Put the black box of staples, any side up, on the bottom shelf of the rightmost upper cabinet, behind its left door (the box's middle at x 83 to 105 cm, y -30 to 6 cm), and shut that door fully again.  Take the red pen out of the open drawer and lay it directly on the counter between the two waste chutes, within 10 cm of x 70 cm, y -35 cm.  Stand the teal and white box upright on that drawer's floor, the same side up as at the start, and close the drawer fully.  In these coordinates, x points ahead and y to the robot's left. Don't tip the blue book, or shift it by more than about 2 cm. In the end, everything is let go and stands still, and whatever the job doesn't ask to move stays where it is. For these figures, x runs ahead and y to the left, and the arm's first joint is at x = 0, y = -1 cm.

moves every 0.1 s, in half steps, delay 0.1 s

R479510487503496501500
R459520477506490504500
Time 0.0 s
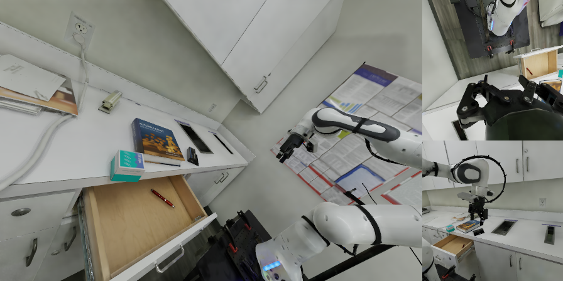C517 R630519416498597476417485446088e680445323

R415542452512480508491
R381558433516474512491
R360570415520470515485
R356574406523468516493
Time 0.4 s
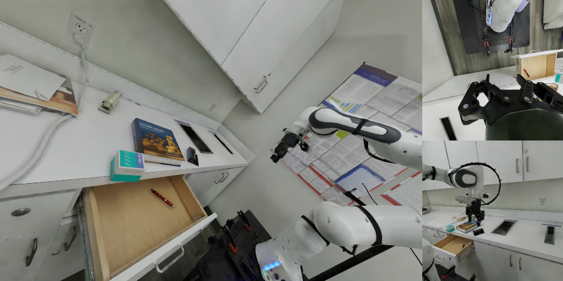C517 R618524411498598480424486437078e681445322

R355574405523468518487
R358574406524470520493
R358574407523470518487
R360576411523470518493
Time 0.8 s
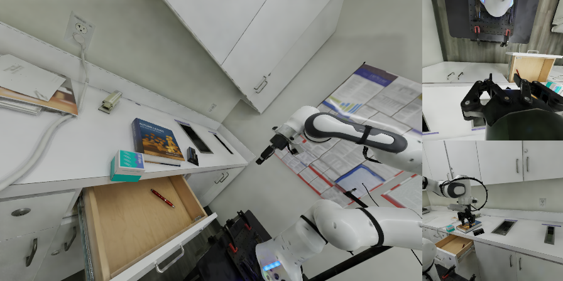C517 R594536398493599490438488422064e684446322

R359578414521470517487
R359584418518470516493
R359592424517472514485
R358600427515472513491
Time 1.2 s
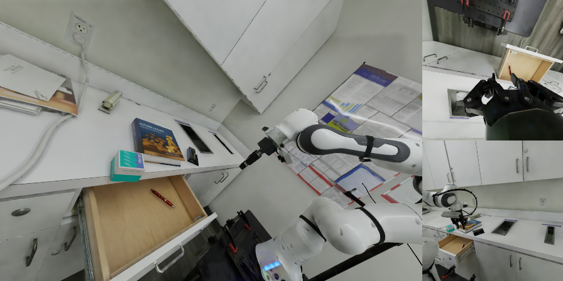C517 R570548383484599501456494411048e678444327

R359612433513474510492
R361620437510474509500
R366636450507478506500
R368646460504480505500
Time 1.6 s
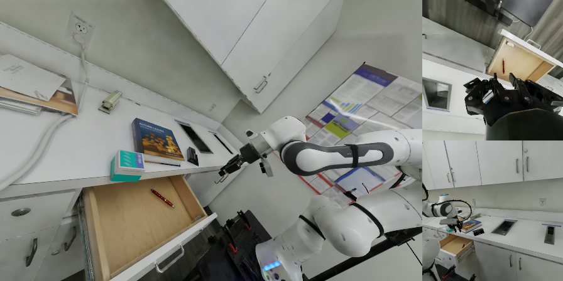C517 R554562373478597506468499405041e663440335

R377656474503484501500
R383666484500486500500
R400656492497490499500
R411644498496494500500
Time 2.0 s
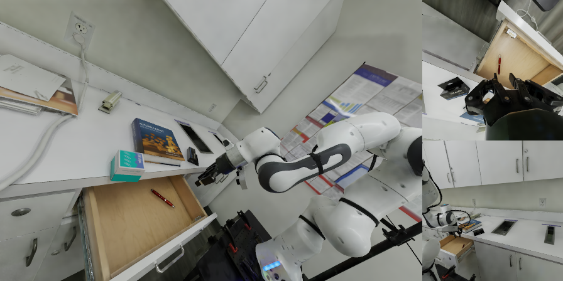C517 R537586368477597506479501402040e633444348

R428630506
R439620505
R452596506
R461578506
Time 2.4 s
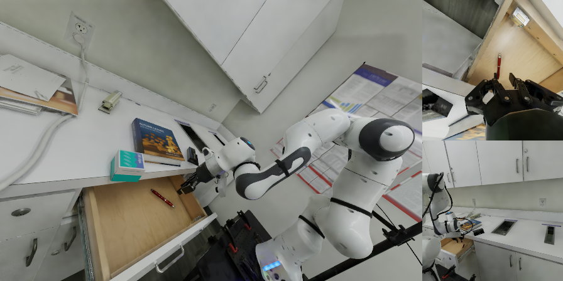C517 R530604368478597504480500402040e614453356

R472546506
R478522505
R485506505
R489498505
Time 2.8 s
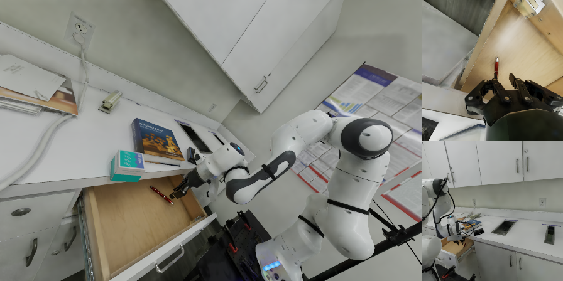C517 R527610368478597504480499402040e607458357

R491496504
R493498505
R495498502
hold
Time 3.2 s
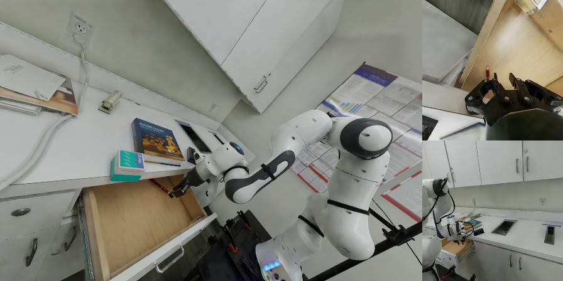C517 R526610368477597505480500402040e606458357

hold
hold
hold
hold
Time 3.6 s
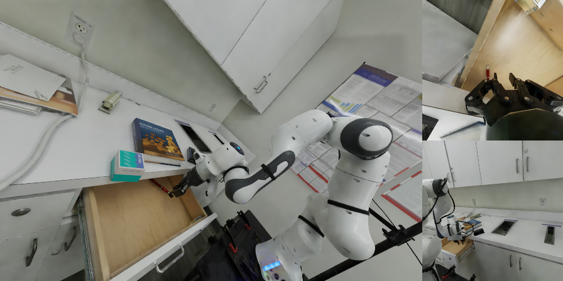C517 R526610368477597505479500402040e606459355

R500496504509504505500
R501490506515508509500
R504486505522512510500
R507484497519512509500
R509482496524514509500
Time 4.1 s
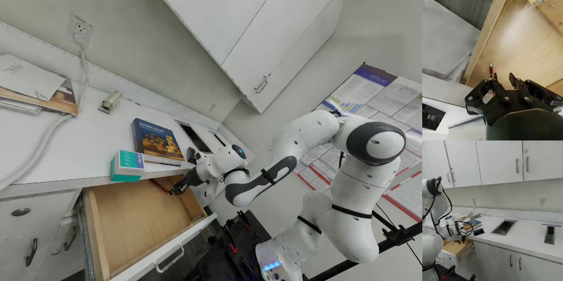C517 R525608371473595515475508404040e604459345

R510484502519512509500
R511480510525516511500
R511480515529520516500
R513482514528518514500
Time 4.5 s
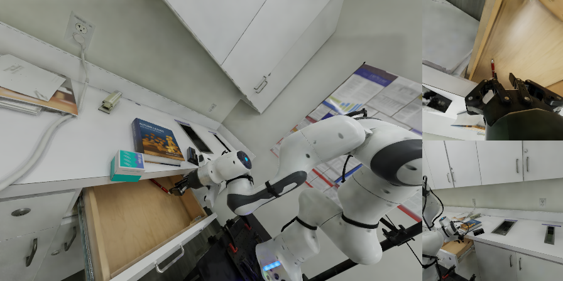C517 R524604371469591529468518407040e604461326

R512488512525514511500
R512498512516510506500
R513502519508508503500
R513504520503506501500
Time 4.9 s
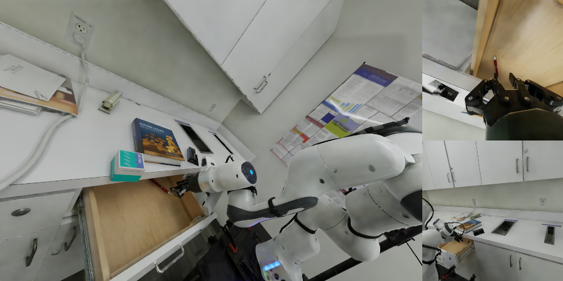C517 R524602370466585539462526411040e605465311

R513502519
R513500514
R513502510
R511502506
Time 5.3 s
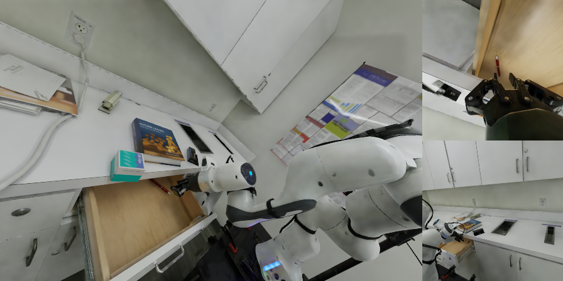C517 R524602372466585540461526412040e605466309

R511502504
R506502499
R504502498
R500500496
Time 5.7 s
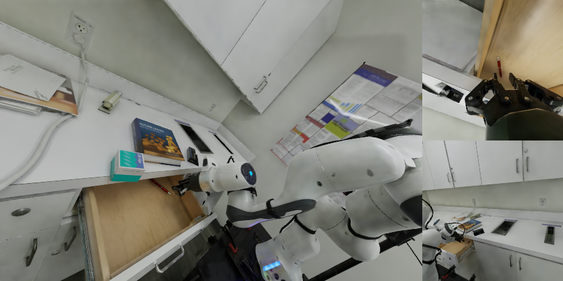C517 R526603373467585541460526412040e605466309

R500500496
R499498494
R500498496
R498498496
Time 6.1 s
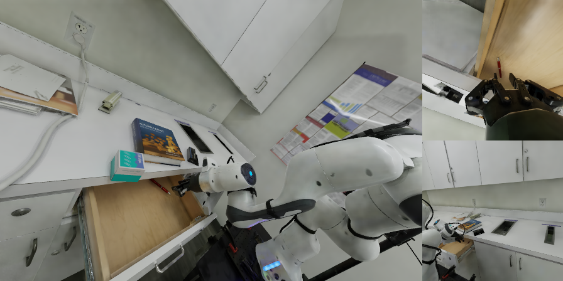C517 R526603373467585540461526412040e605466310

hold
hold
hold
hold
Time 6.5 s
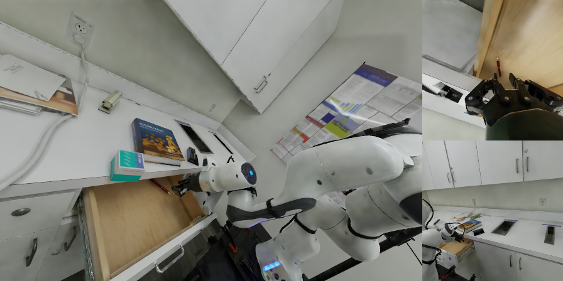C517 R526602372466585540461526412040e605466310

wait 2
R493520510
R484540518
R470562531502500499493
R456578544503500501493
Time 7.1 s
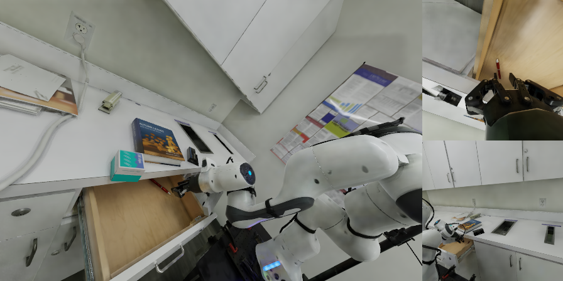C517 R526606373468587538460524412039e602468312

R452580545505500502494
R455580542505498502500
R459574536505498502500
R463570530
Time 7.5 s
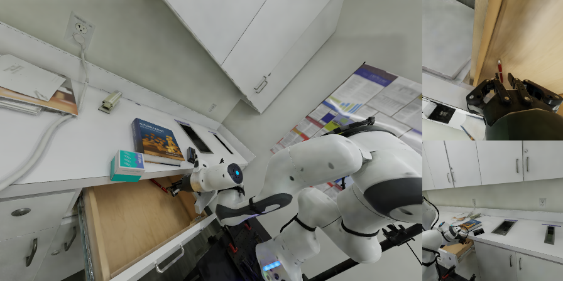C517 R521615379468587538460524412033e594474316

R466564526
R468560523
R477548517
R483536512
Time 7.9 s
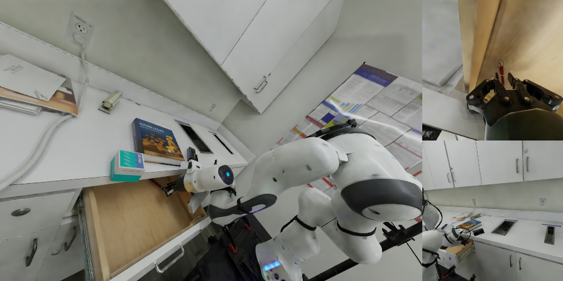C517 R519620381468586539460525412033e590480318

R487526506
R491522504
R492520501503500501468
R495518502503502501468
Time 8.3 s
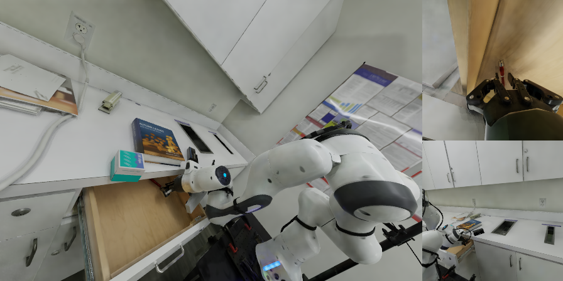C517 R517622382467586539461525412030e588483318

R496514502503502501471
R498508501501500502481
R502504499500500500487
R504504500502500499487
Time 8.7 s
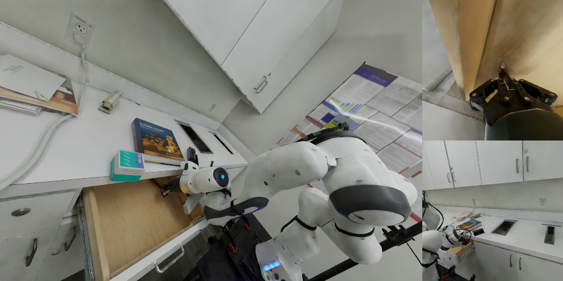C517 R516623382466585540460525412014e587485318

R504504500502500499487
R504504500
R504504500
R504504500
R504504500
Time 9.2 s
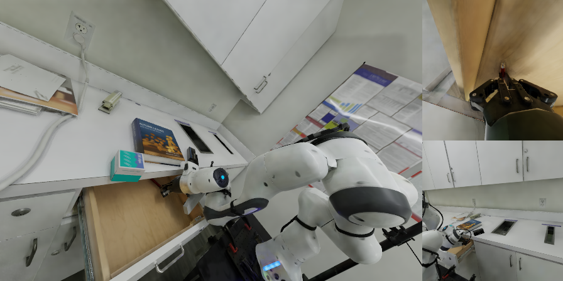C517 R516623382466585540460526412014e587485317

R504504500
R504504500
R504504500
R504504500
R504504500
R504504500
R504504500
R504504500
R504504500
R504504500
R504504500
R504504500
R504504500
R515490480491504495490
R527478462481506491490
R543462433468508486490
R557444411457510482490
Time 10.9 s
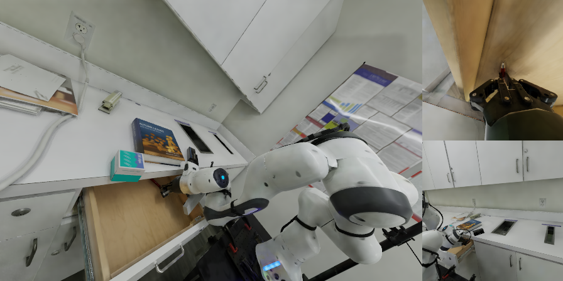C517 R517623380468587538459523412013e589481321

R568426396451510478490
R571408394449510479490
R567392400450508481490
R567384409453504483490
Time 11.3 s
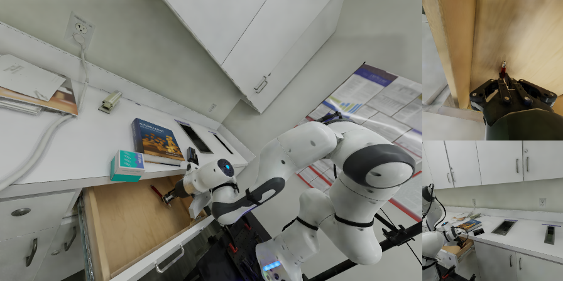C517 R524621366478596520453507412013e595469334

R567374429459502486490
R571372442464502488490
R578352468476502491490
R585334489484500494490
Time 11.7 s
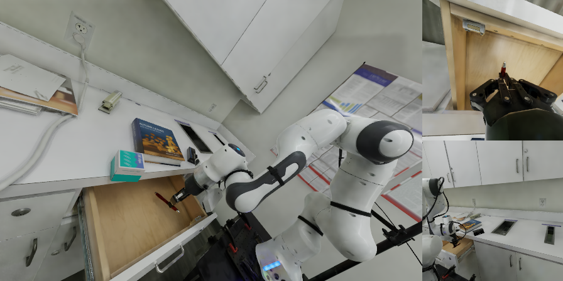C517 R530608353485599498448490415013e609455350

R591312512494498496490
R596296530501498497490
R596290549507498501490
R595292561510500502490
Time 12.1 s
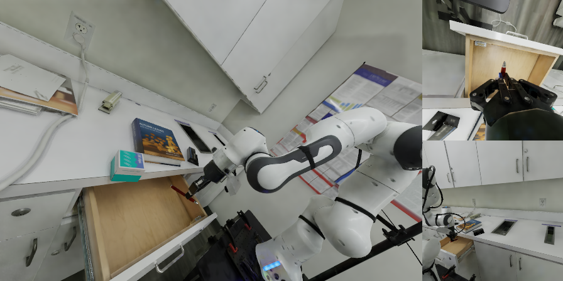C517 R537585353488599491446486417013e631444347

R585312589511502506490
R577330615514502507490
R558370645515504509490
R541402666518502507490
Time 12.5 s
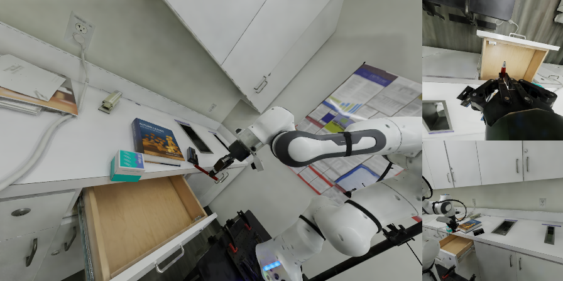C517 R546557369484599498443489419013e654439337

R523436680520502506490
R507454685519502504490
R501464690518500505490
R494470695518500507490
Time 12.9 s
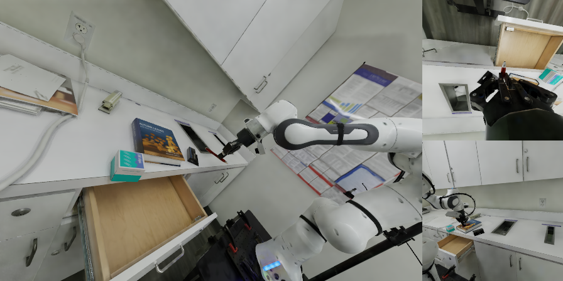C517 R549550396481598507439494421013e657439338

R502476696518500507490
R510480697518498507490
R525484695517498508490
R537486693514498507490
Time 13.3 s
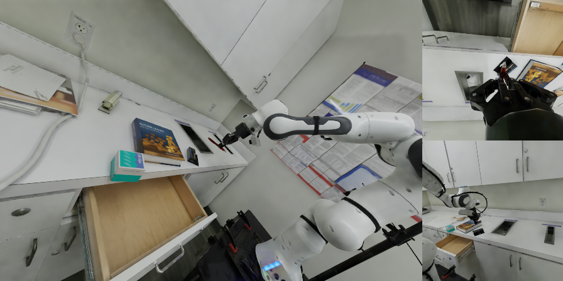C517 R551549424477596515437497423013e650440347

R551488690513496505490
R558490686511496506490
R566492679510496507490
R573494675508496508490
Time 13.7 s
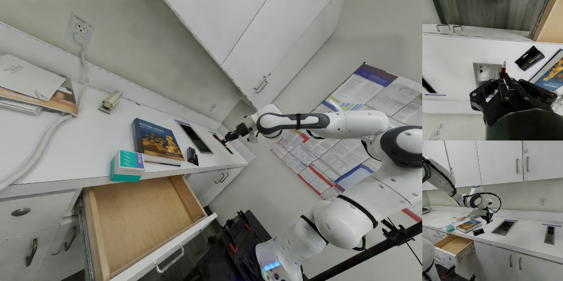C517 R560550451476595520436499424013e646441356

R579496673508494508490
R582498671507494506490
R582504671507494506490
R582510671507494506490
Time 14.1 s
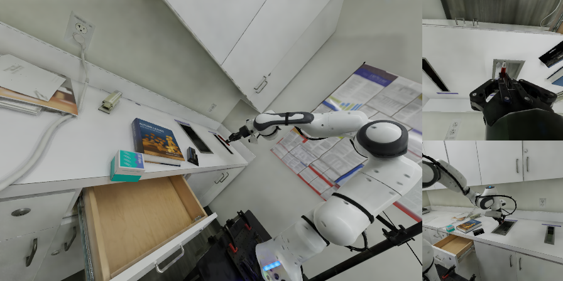C517 R574553476474594522435499424013e642445367

R576524667508494508490
R574538666508494508490
R554564651509492509490
R537586637509492511490
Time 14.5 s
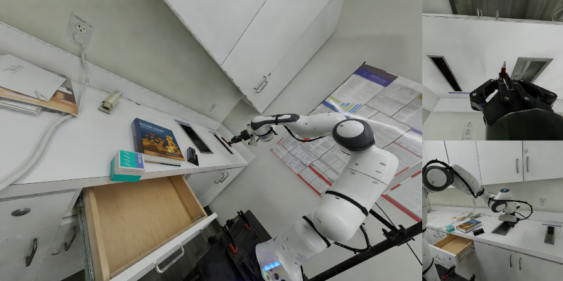C517 R586560496472593524434500425013e639451379

R514588612512492512490
R502582593514494511490
R494554570513494510490
R490526552512494508490
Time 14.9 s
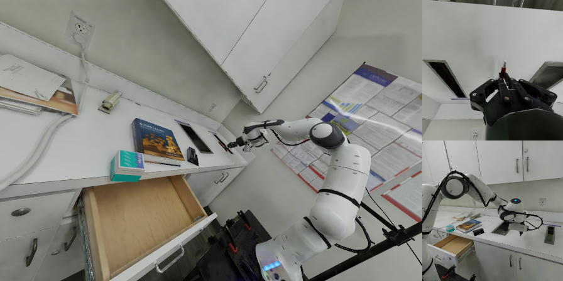C517 R591579511467591526435498424013e636462394

R491506539510494509490
R492496532510494507490
R496496526509494505490
R499498522511496504490
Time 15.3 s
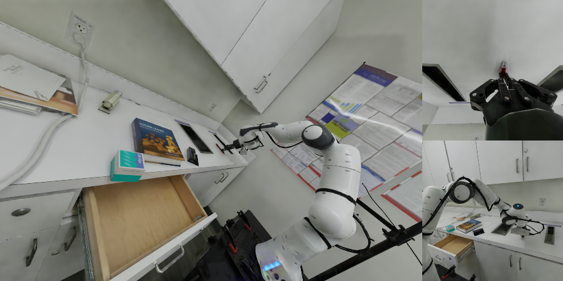C517 R590584513465590527435498424013e636467399

R499492518508496503490
R501492513507496501490
R502492510505496502490
R502492510505496502490
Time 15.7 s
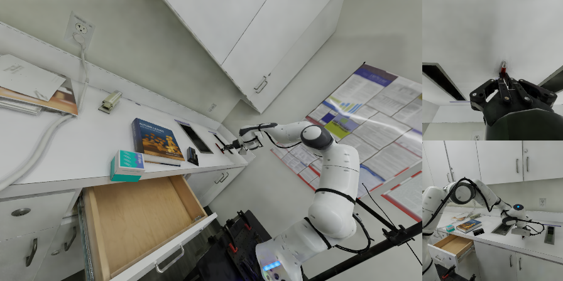C517 R590584514465589528435498424013e636468400

R502492510505496502490
R502492510507494501490
R504492509504496500490
R503494507
R502494505
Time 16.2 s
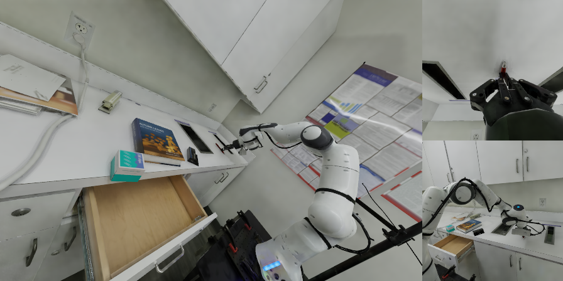C517 R590584515464589529436499423013e636468400

R502494504
R501494502
R500494500
R498494501
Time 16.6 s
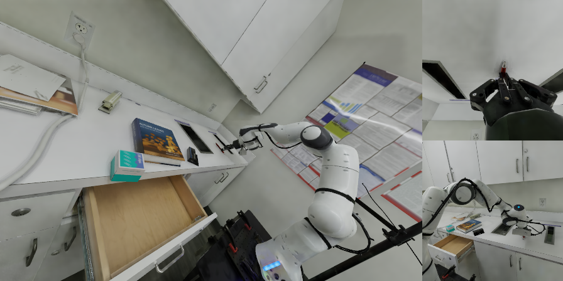C517 R590584516464589529437500423013e636468400

R497494499
R498494501
R497494499
R499494498
R499496498
R498496496
R498498496
R498498496
R498498496
R500498496
R501498497
R501498497
hold
R501498497500500500520
R501498497500500500520
R500500496500500500520
